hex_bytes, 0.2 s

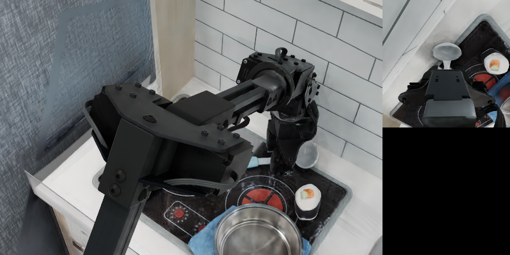R 112 579 409, 0 100 1, 8 1 -100, 29. Camera 596, 0 79 62, 100 0 0

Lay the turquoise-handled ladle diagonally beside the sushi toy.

8037F07E180C80680871A
